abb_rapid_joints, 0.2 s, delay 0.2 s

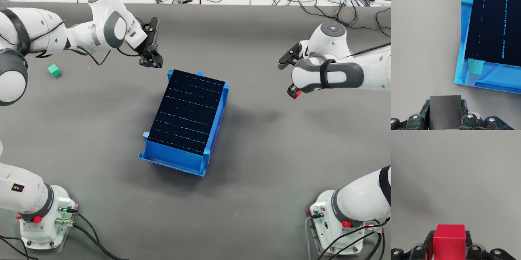R joints 19 0 -3 -146 0 145 -30, 435 -390 129, 0 1 -100, 73 -68 -1, 35. L joints -12 23 -17 -113 -27 143 88, 544 152 159, -2 -42 -91, -100 9 -2, 35. Camera -188 -18 1174, 40 1 -92, 2 -100 0
T_ROB_R: MoveAbsJ [18.6,-0.3,-2.7,-145.7,0.0,144.8,-29.9], vmax, fine, tool0;
T_ROB_R: g_MoveTo 35.1;
T_ROB_L: MoveAbsJ [-12.3,23.5,-17.0,-112.6,-26.6,142.6,88.5], vmax, fine, tool0;
T_ROB_L: g_MoveTo 35.4;

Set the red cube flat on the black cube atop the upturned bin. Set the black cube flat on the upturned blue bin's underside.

T_ROB_R: MoveAbsJ [22.0,-8.0,2.5,-136.5,-0.9,127.7,-15.7], vmax, fine, tool0;
T_ROB_R: g_MoveTo 0.0;
T_ROB_L: MoveAbsJ [-19.5,11.5,-15.5,-117.1,-22.7,143.5,60.5], vmax, fine, tool0;
T_ROB_L: g_MoveTo 0.4;
